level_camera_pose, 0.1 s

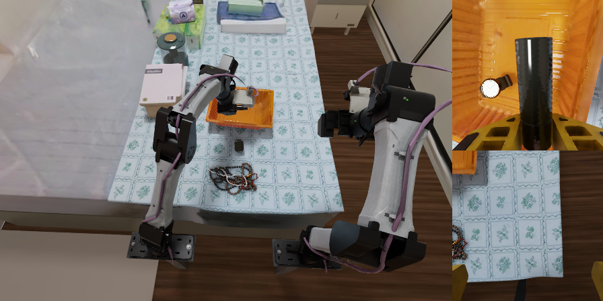R 312 533 389, 2 89 45, 100 1 -6, 94. L 20 728 639, 26 92 29, 2 30 -95, 20. Camera 843, 0 85 52, 100 0 0
R578633347502589545600501494094 L505682410526592529502530405020

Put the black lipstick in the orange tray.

L510685416527590535497537407013
